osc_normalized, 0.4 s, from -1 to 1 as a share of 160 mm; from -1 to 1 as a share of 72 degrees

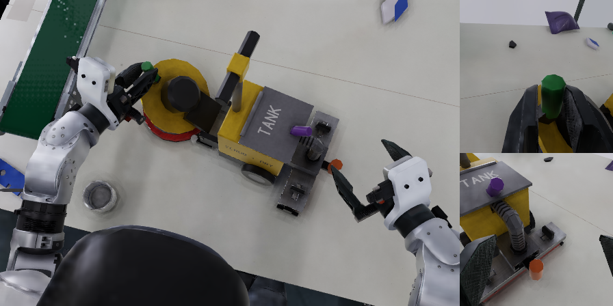R 293 -183 153, 72 60 -35, 65 -76 1, 82. L 362 166 146, 90 -40 -20, -37 -91 16, 18. Camera 83 -36 761, 27 7 -96, 24 -97 0

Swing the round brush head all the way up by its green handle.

[0.000, 0.000, 0.000, 0.000, 0.000, 0.000, -1.00, -0.050, -0.272, 0.162, 0.207, -0.188, -0.049, 0.75]
